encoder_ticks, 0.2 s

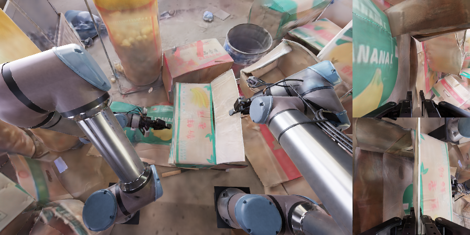R joints -90 -79 -128 -62 125 3, 374 -229 381, 1 58 -82, 3 82 58, 5. L joints -61 -128 -132 -68 34 244, 394 65 142, -2 -95 -30, -2 -30 95, 15. Camera 82 0 945, 42 3 -91, 3 -100 -1
1026,1145,597,1337,3472,2082,5,1351,593,546,1273,2433,4828,15

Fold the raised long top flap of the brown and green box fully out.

1026,1145,597,1337,3472,2082,0,1380,575,587,1075,2422,4977,57
